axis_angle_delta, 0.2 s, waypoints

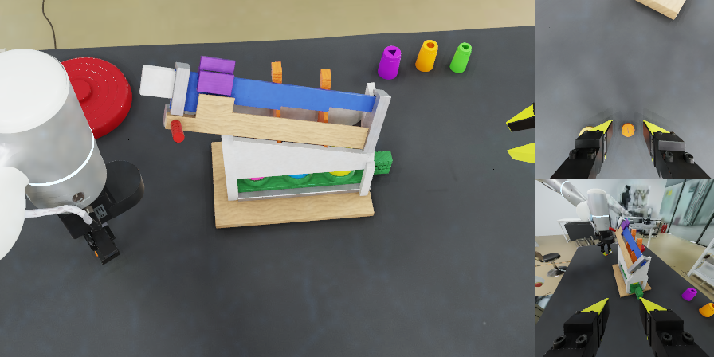R 592 -274 225, 18 77 -61, 97 -23 0, 38. L 582 289 22, 1 0 -100, -85 -52 -1, 42. Camera 182 68 842, 52 -3 -85, -7 -100 0

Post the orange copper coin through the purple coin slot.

right position: 0.0 0.0 0.0; rotation: -0.66 -0.20 0.72 0.1; gripper: 3.8
left position: -0.1 0.1 -0.7; rotation: -0.14 0.95 0.27 0.2; gripper: 4.1
